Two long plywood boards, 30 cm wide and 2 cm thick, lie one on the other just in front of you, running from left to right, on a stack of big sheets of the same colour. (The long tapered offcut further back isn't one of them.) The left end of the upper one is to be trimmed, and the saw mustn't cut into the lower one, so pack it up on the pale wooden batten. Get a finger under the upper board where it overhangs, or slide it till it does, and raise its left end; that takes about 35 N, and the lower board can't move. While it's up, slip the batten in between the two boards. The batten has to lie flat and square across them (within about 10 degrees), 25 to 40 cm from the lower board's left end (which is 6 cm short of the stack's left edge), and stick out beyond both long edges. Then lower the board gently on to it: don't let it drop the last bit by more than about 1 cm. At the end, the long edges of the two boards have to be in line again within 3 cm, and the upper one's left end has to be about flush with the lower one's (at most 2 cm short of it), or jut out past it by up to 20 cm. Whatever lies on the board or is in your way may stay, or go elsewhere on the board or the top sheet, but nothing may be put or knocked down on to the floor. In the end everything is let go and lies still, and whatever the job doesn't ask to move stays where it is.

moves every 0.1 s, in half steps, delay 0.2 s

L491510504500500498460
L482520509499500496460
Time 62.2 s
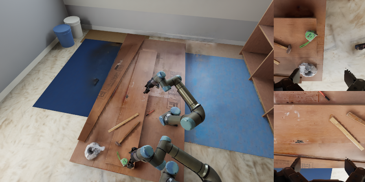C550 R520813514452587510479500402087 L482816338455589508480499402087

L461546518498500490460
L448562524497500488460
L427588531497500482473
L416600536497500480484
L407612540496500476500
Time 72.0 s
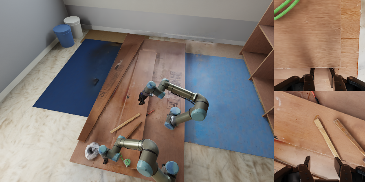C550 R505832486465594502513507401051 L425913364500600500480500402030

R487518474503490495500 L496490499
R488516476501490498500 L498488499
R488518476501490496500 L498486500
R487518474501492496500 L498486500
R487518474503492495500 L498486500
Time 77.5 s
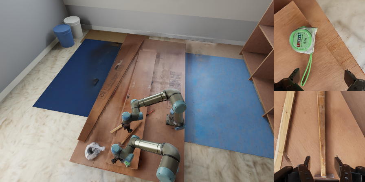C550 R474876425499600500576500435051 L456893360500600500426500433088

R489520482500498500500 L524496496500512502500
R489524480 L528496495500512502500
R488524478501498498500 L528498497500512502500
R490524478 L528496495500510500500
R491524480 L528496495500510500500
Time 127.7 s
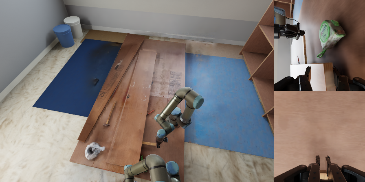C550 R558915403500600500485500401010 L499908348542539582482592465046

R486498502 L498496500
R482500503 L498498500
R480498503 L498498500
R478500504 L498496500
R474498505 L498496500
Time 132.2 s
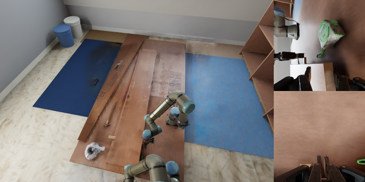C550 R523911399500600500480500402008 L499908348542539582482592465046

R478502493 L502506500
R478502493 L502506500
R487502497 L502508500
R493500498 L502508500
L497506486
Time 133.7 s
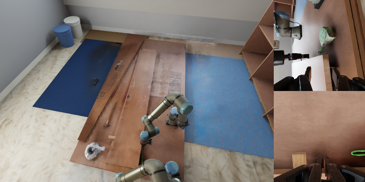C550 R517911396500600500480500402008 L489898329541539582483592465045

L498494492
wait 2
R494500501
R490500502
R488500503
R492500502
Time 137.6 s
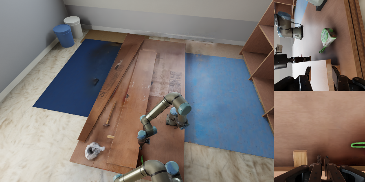C550 R512910397501600500480500402007 L488895326541539582482592465045

R494496501
R492496502
R490496502
R488496503
R488496503
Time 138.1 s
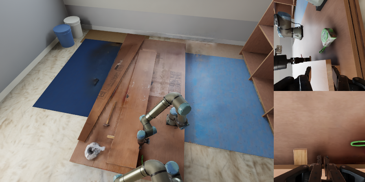C550 R511910397501600500480500402007 L488895326541539582482592465045

R486496503
R486496503
R485496504
R486498503
R486498503
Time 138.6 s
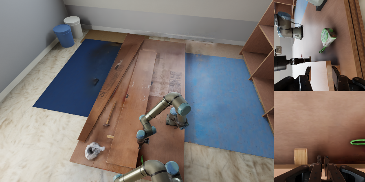C550 R510909398501600500481500402008 L488895326541539582482592465045

R486498503
R485498504
R485498504
R486500503
R500500500
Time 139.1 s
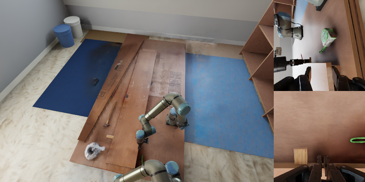C550 R509909398501600500481500402007 L488895326541539582482592465045

R500500500
R506498500
hold
hold
hold
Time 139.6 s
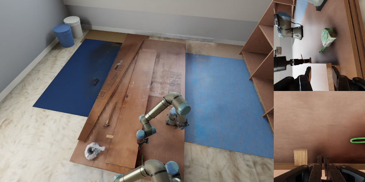C550 R509909398501600500480500402007 L488895326541539582482592465045

hold
R508490498
R514480497
R530456494500500498540
R538440496500500498540
R544412503500500498540
R542398510500500500540
R535400514500500500540
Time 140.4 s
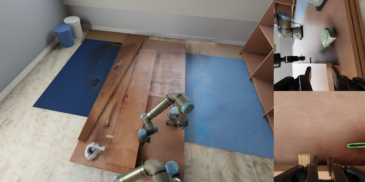C550 R515901397502600500480501402027 L488895326541539582482592465045

R530414511500500502540
R518440508500500500529
R514456505500500500517
R507480502
R502492501
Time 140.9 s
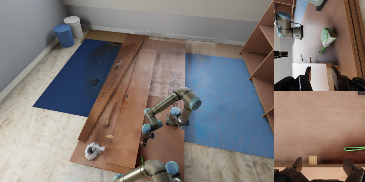C550 R522882400502600501480501402085 L488895326541539582482592465045

hold
hold
hold
hold
hold
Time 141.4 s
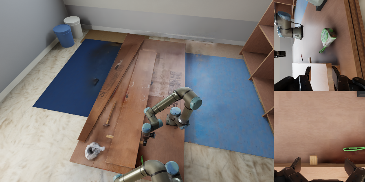C550 R523880400502600500480501402087 L488895326541539582482592465045

hold
hold
hold
hold
hold
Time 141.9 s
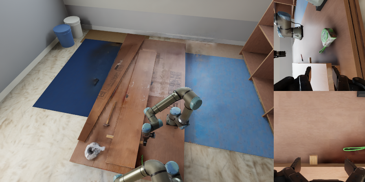C550 R523880400502600500480501402087 L488895326541539582482592465045

hold
hold
hold
hold
hold
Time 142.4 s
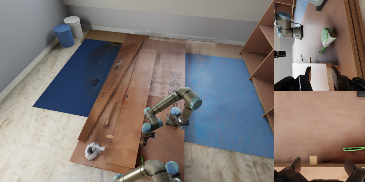C550 R523880400502600500480501402087 L488895326541539582482592465045

done
